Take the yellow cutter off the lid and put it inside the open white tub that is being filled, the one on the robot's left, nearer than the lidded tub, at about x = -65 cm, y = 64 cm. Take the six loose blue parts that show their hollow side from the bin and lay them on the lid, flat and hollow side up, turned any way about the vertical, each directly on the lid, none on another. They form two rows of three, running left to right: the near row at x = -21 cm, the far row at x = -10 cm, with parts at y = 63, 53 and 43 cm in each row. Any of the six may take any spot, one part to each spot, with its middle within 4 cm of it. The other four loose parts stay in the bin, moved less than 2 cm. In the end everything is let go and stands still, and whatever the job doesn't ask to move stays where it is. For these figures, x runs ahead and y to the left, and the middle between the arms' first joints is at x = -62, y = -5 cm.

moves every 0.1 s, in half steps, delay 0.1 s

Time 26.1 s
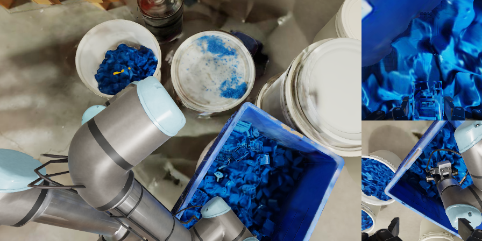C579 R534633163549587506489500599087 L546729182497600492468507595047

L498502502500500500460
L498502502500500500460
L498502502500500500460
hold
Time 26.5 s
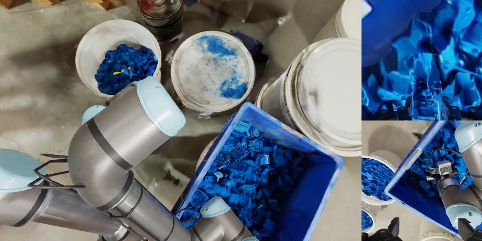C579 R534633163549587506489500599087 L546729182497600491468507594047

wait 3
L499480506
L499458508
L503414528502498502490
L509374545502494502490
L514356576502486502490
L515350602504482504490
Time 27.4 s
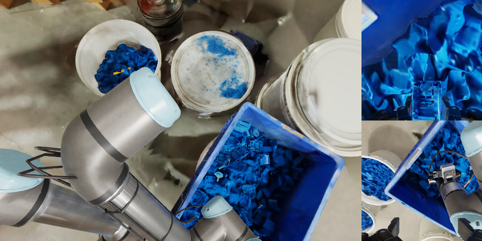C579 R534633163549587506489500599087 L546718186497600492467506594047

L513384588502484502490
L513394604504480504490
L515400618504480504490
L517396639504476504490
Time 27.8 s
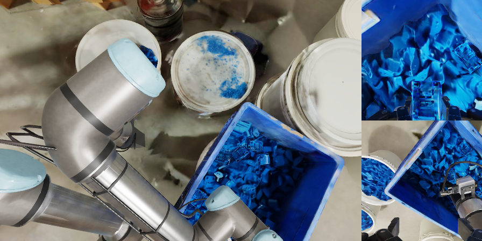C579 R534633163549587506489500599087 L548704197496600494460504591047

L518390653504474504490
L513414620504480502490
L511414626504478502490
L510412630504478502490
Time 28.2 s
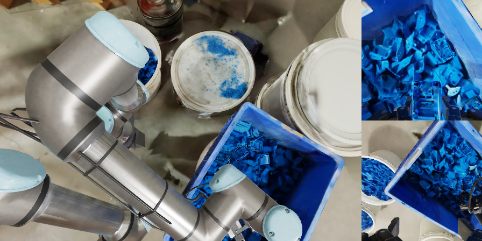C579 R534633163549587506489500599087 L550693214495600495451502587047

L506404646504476502490
L503422617504480502490
L501418625504480502490
L500414631504480504490
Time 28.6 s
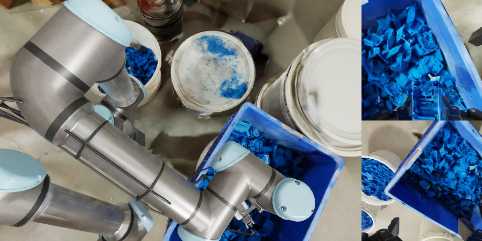C579 R534633163549587506489500599087 L551683229494600496443500582047

L499404645504476504490
L500422617502482504490
L497418624504480502490
L496414630504480502490
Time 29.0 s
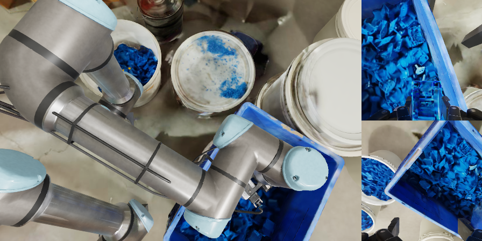C579 R534633163549587506489500599087 L551673244492600497436498577047

L496404646504476502490
L495422618504480502490
L497418624504480502490
L495420620504480504490
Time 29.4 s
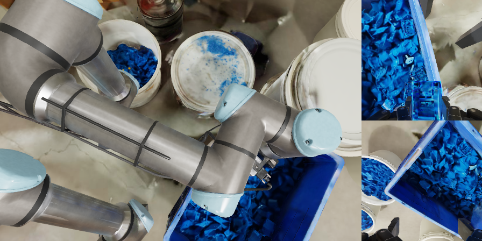C579 R534633163549587506489500599087 L551663260492600498430496571047

L495418624504480504490
L496436596502484502490
L497454568502490502490
L498474540
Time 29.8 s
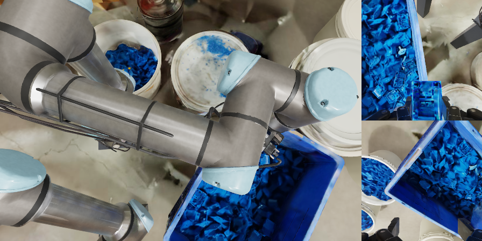C579 R534633163549587506489500599087 L551655273490600498425494565047

L498486520
L499492510
L497496506
L498498502
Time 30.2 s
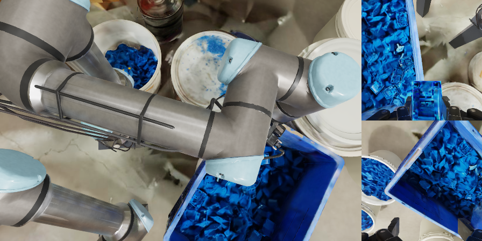C579 R534633163549587506489500599087 L550653275490599499424493565047

L498498502
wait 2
L511508507
L543538533
L585582573
L631642633
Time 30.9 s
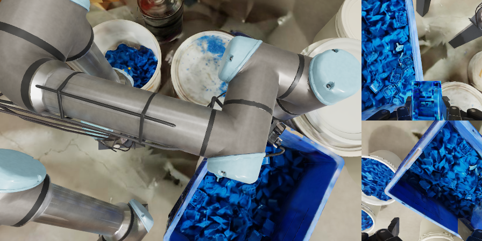C579 R534633163549587506489500599087 L553655278490599499424493565047

L614628619
L632676675500500498490
L596638639
L607694705
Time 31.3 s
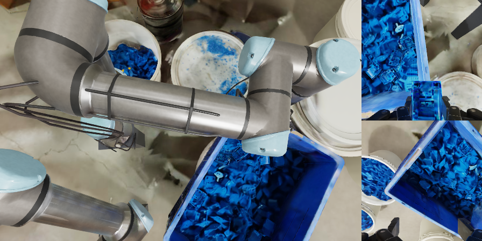C579 R534633163549587506489500599087 L568672295491600498424494565047

L577656663
L575722737
L550676688
L533636644
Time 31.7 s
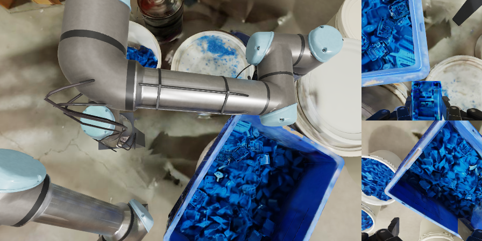C579 R534633163549587506489500599087 L579693318491600499424494565047

L516690705
L509652662
L484730746
L479686697
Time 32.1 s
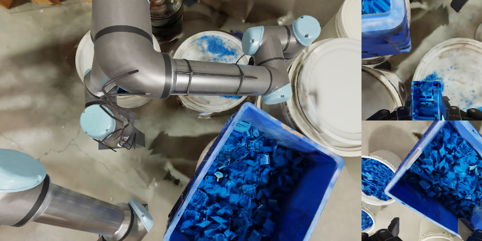C579 R534633163549587506489500599087 L581713339491600499424494565047

L480644651
L447694697
L451654652
L411718712
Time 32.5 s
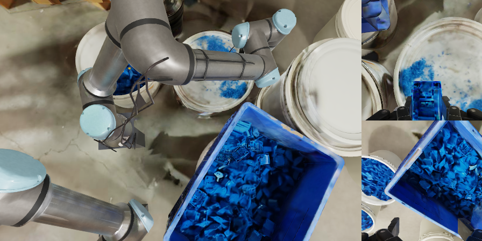C579 R534633163549587506489500599087 L577734362491600499424494565047

L422674665
L385714693
L406664643
L379684654
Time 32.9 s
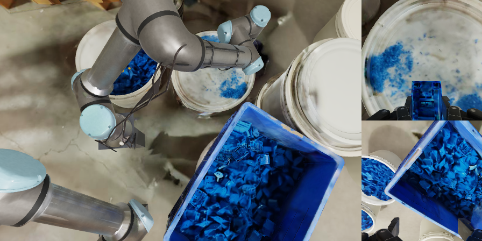C579 R534633163549587506489500599087 L567757385491600499424494565047

L372678641
L396640607
L411612581
L443572548
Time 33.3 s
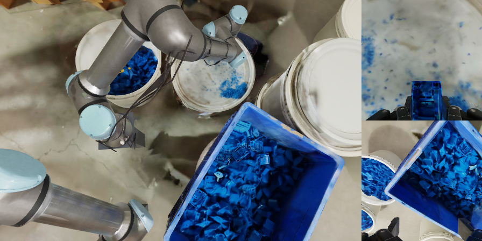C579 R534633163549587506489500599087 L554775400491600499424494565047

L463546526
L478528514
L487516505
L494510501
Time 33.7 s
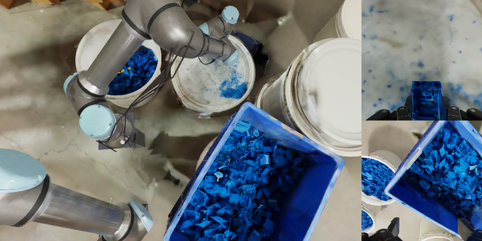C579 R534633163549587506489500599087 L550780404491600499424494565047

L496508500
L496506498
L498504498
hold
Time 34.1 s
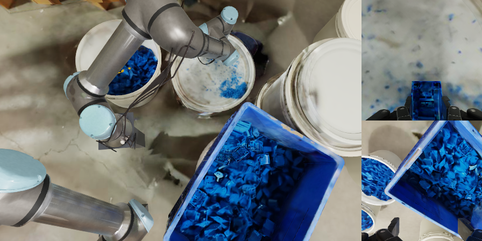C579 R534633163549587506489500599087 L549781404491600499424494565047

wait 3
L502508500
L502516500
L502520500
L502520500
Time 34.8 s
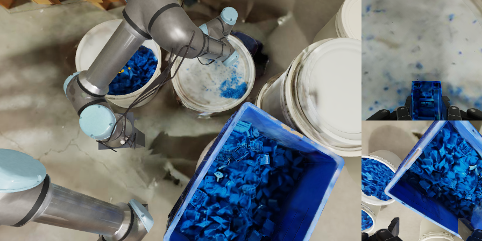C579 R534633163549587506489500599087 L549782403491600498424494565047

L502514502500500500517
L502510502500500502517
L502506502500500500517
L502502500500500500517
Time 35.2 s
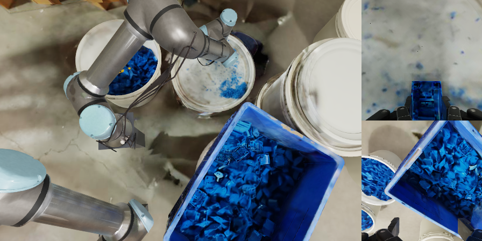C579 R534633163549587506489500599087 L549784403490600498424494565047

L502500500500500500516
hold
hold
hold
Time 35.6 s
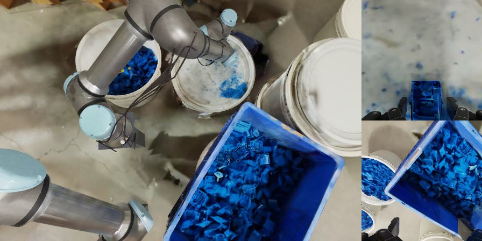C579 R534633163549587506489500599087 L549784403490600498424494565063

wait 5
L501480494
L501458488
L502422460500508502524
L501388436498516504524
L498374405498528504524
L493368383495536506524
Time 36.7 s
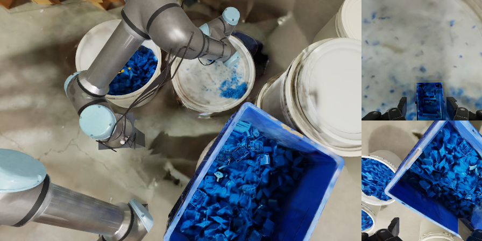C579 R534633163549587506489500599087 L550774398489599498427493568074

L492398403498530504514
L489402392497534506500
L486404384497536506500
L482398369495540508500
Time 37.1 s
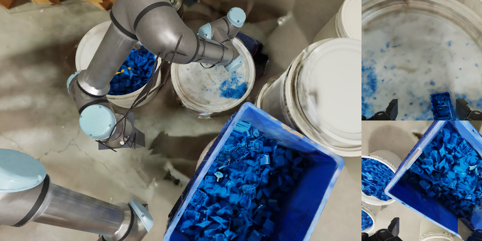C579 R534633163549587506489500599087 L549761385487599498437493577087

L479392355495544508500
L482416387497534506500
L481416381497536506500
L481414377497536506500
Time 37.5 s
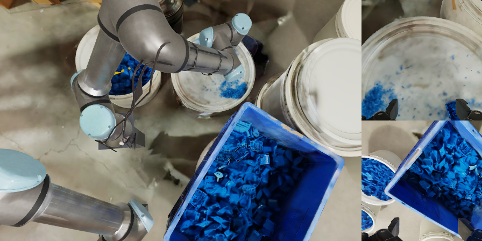C579 R534633163549587506489500599087 L547750369484599499451493587087

L479406363495540506500
L476398353495544508500
L480420383495534506500
L479420381495536506500
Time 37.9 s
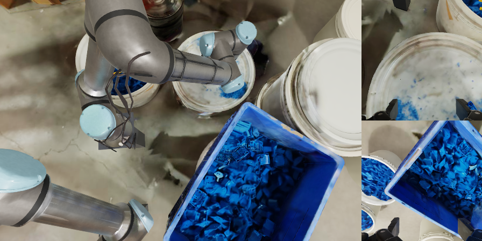C579 R534633163549587506489500599087 L545739353481598500466493594087

L479418375495538506500
L477408361495542506500
L476400351495544508500
L480422383497534506500
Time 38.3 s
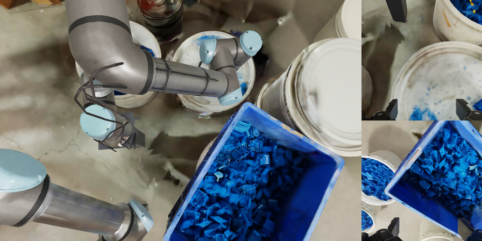C579 R534633163549587506489500599087 L542729338479598502482494598087

L479420379497536506500
L479418375497536506500
L479410361495540506500
L478402351495544508500
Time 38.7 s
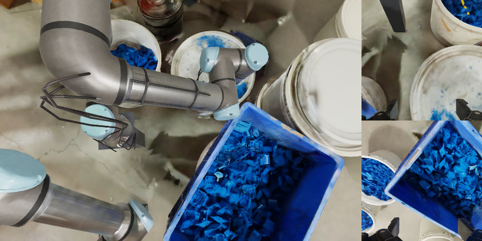C579 R534633163549587506489500599087 L540719323477597504497495600087

L482422383495534506500
L481420379495536506500
L483416375495538506500
L483408361495542506500
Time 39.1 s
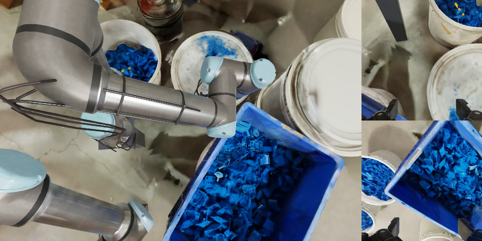C579 R534633163549587506489500599087 L538709307475597506513497599087

L482400351495544508500
L484422384497534506500
L485418380497536506500
L483416375495536506500
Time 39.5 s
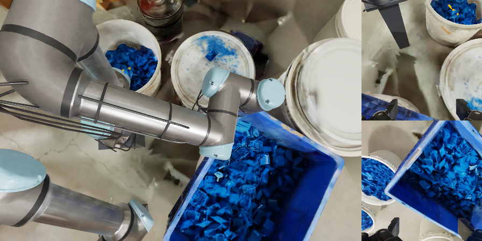C579 R534633163549587506489500599087 L536698291473596509529499596087

L483406361495540506500
L482400349495544506500
L485420382495534506500
L486426388495534506500
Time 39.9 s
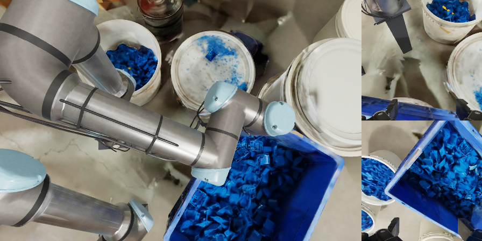C579 R534633163549587506489500599087 L534688275472595512545502590087

L487428394495532506500
L490446421498524504500
L494460445498516502500
L495476469500510500500
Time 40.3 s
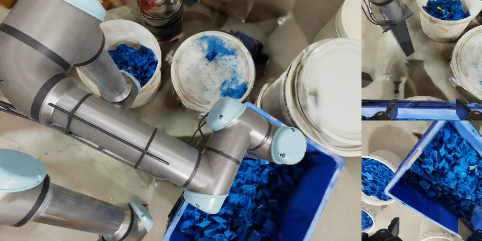C579 R534633163549587506489500599087 L533680263472595514555504584087

L498488484
L499492492
L500496496
hold
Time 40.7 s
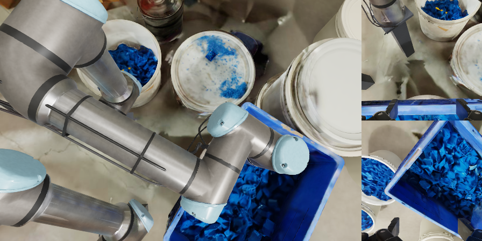C579 R534633163549587506489500599087 L533679261472595514556504582087

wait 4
L502518478
L509562414
L504622329
L487684251
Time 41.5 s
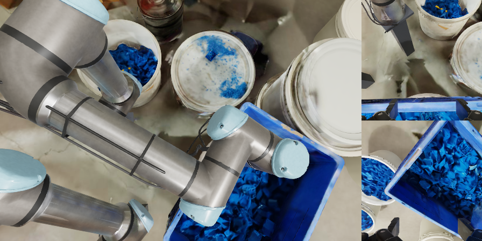C579 R534633163549587506489500599087 L534682256473595514557504582087

L481660283
L479620339
L456634328
L437646320
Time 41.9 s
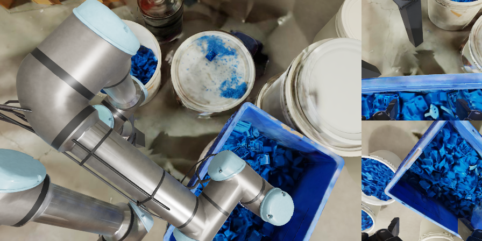C579 R534633163549587506489500599087 L532700231473595514557504582087

L442624351
L441608373
L458572419
L473546451
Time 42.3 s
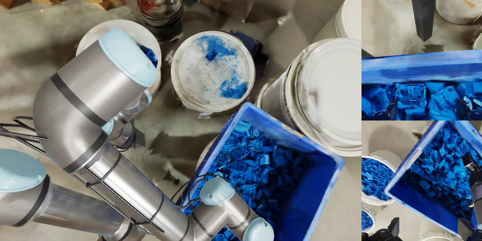C579 R534633163549587506489500599087 L526715213473595514557504582087

L485526474
L491514489
L494508495
L496506500
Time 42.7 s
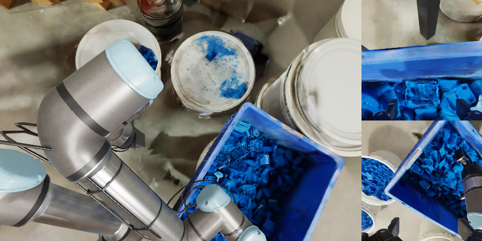C579 R534633163549587506489500599087 L524717209473595514557504582087

L496504500
hold
hold
hold
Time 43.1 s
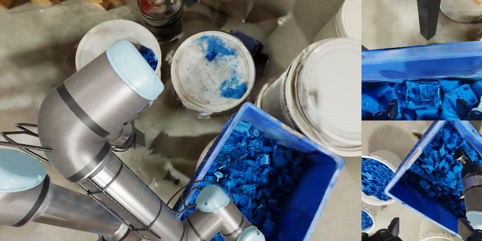C579 R534633163549587506489500599087 L523718209472595515557504582087

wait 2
L498510500
L494522497502498496500
L492530497503498494500
L490538497503498494500
L490542499503498494500
L490542499503498494500
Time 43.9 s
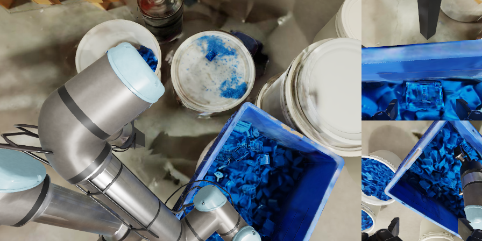C579 R534633163549587506489500599087 L522722209474595515556502583087

L490542501
L490542503
L491536505
L491532505
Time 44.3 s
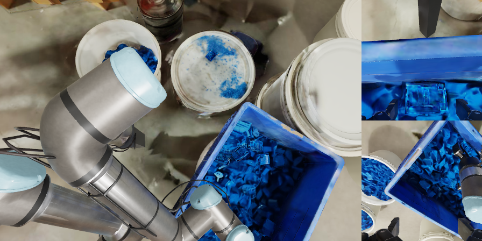C579 R534633163549587506489500599087 L521727209475596516555501583087

L494524503
L496518502
L498512502500500500460
L500506500500500500460
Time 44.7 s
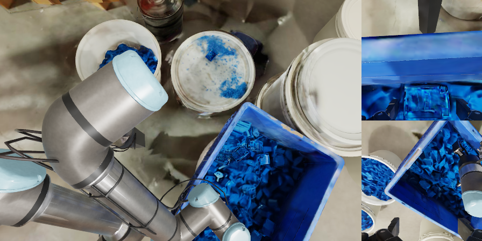C579 R534633163549587506489500599087 L520729210476596516555500583087

L500504500500500500460
hold
L500500500500500500460
L500496502502500500460
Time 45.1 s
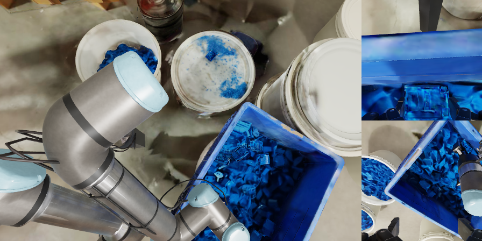C579 R534633163549587506489500599087 L520730209475596515555501583067

L500496502502500500460
L500496502502500500460
hold
hold
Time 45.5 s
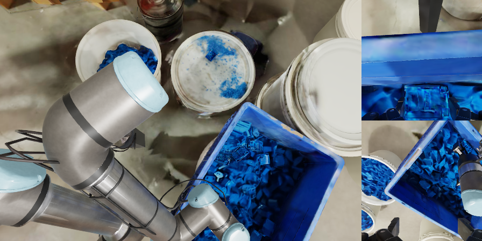C579 R534633163549587506489500599087 L520730209475596516555501583067

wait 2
L508478499
L515456496
L532412501500494500490
L548374505500486500490
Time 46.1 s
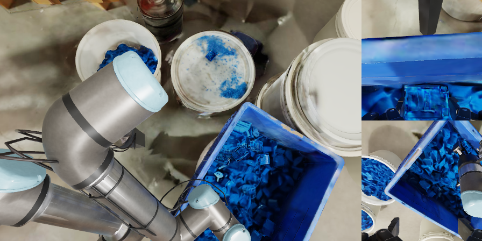C579 R534633163549587506489500599087 L521727209475595516555500583067

L563356533502474500490
L574350560504464502490
L560384557504468502490
L555392582504464502490
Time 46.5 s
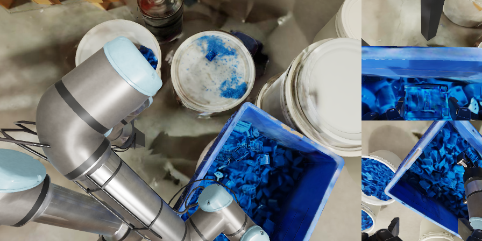C579 R534633163549587506489500599087 L528711213472595515546500589067

L550396600504460502490
L539392625504456502490
L531388642504450502490
L520412615504462502490
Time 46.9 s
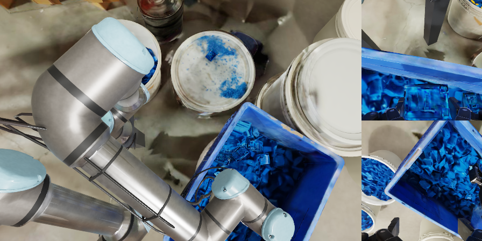C579 R534633163549587506489500599087 L534699226469594512530498595067

L509412622504460502490
L502410627504458502490
L497402642506454505490
L491394654506450505490
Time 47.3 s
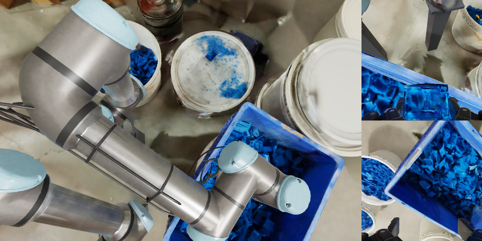C579 R534633163549587506489500599087 L535688241466594508513497599067

L491416622504462502490
L487414625504460502490
L484412629504458502490
L481404643504454502490
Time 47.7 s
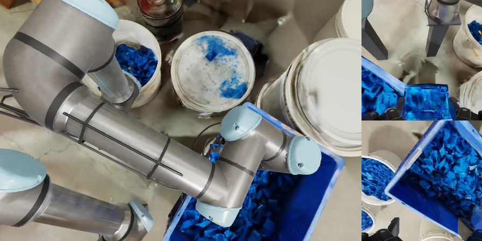C579 R534633163549587506489500599087 L534678257464593503496495600067

L478396652506450505490
L481418621504462502490
L480422612504464502490
L478424606504466502490
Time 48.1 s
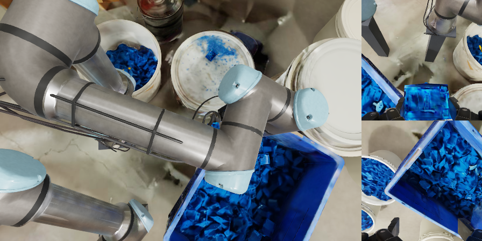C579 R534633163549587506489500599087 L531667273462592498478493597067

L483442581504474502490
L488458557502480500490
L492474533502488500490
L496486518500494500490
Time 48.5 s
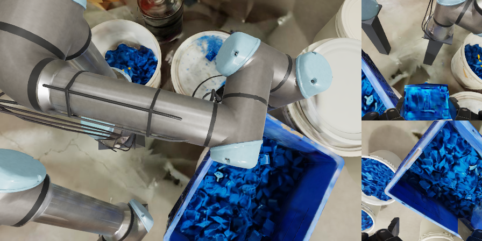C579 R534633163549587506489500599087 L529661282461592495468491594067

L497490510
L499494506
L500494502
hold
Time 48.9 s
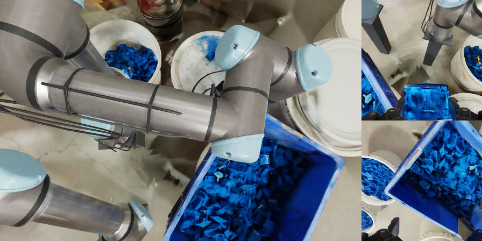C579 R534633163549587506489500599087 L529660284461592495466491594067

hold
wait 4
L509512507
L539540534
L576584577500500498490
